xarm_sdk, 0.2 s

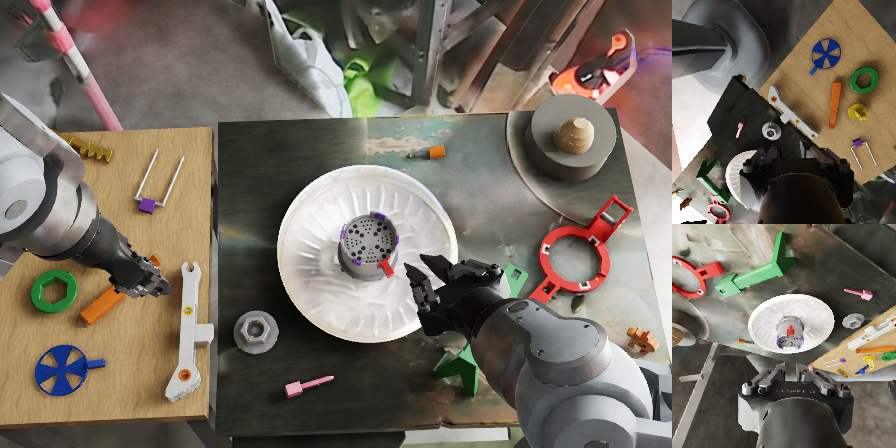R 430 3 173, 62 39 -68, -54 84 -2, 17. L 396 276 153, 10 -25 -96, 64 76 -13, 28. Camera 92 60 959, 43 4 -90, 8 -100 0
right.set_servo_cartesian([430.1, 2.6, 172.6, -178.2, 47.1, -145.7])
right.set_gripper_position(143)
left.set_servo_cartesian([396.4, 276.4, 153.2, -172.4, 13.5, 141.7])
left.set_gripper_position(236)

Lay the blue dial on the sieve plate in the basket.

right.set_servo_cartesian([430.8, 2.3, 173.5, -178.2, 47.1, -145.7])
right.set_gripper_position(146)
left.set_servo_cartesian([385.1, 295.5, 137.0, -175.0, 12.1, 134.7])
left.set_gripper_position(204)
